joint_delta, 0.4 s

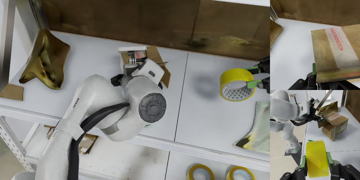R joints 46 -61 -41 -121 28 92 -68, 296 -249 663, 0 92 -40, 100 0 1, 47. L joints 1 -60 -35 -144 19 129 -59, 375 119 542, 79 34 -51, 39 -92 -1, 4. Camera -235 -14 1143, 67 11 -74, 16 -99 0

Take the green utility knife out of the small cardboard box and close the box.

R500500500500500500500460 L481625557624418368582496
